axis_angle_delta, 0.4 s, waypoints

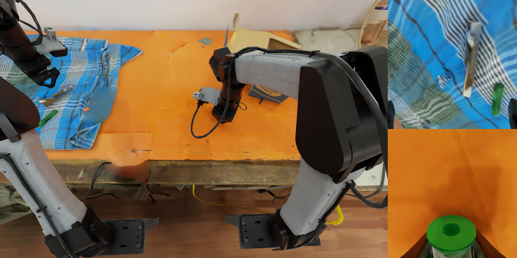R 347 -116 21, 0 0 -100, 90 -43 0, 33. L 461 464 124, 9 31 -95, -63 -72 -30, 98. Camera 57 3 567, 41 -3 -91, -4 -100 2

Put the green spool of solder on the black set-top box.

right position: 0.0 0.0 5.4; rotation: -0.31 0.95 0.03 0.1; gripper: 0.0
left position: 0.0 0.0 0.0; rotation: -0.49 0.87 0.03 0.1; gripper: 9.8
